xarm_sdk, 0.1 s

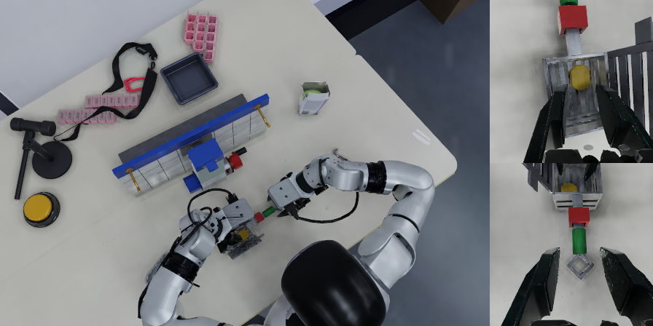R 219 -78 59, 7 64 -77, 100 -8 1, 39. L 225 31 41, -25 -40 -88, -96 18 19, 28. Camera 80 115 1139, 23 -17 -96, -59 -81 0
right.set_servo_cartesian([218.6, -77.8, 59.4, 178.9, -40.0, 85.9])
right.set_gripper_position(406)
left.set_servo_cartesian([225.0, 31.2, 41.0, 167.9, -25.3, -95.4])
left.set_gripper_position(293)

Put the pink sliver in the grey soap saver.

right.set_servo_cartesian([218.6, -78.0, 59.2, 178.9, -39.9, 85.8])
right.set_gripper_position(416)
left.set_servo_cartesian([233.1, 47.6, 75.2, 169.3, -23.8, -96.6])
left.set_gripper_position(371)
